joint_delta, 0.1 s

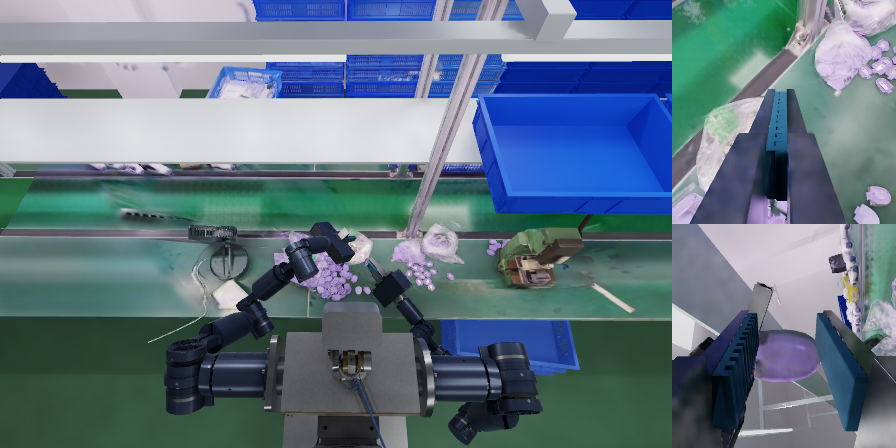R joints 86 -93 49 96 26 4 -101, 420 -88 188, 77 62 14, -11 35 -93, 27. L joints -121 -108 144 -99 -8 81 -12, 502 -22 228, 46 -61 -65, -79 -61 0, 0. Camera -101 21 1365, 51 2 -86, 1 -100 -1

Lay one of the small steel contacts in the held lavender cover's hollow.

R499496488497540539537489 L482492498490486525497500
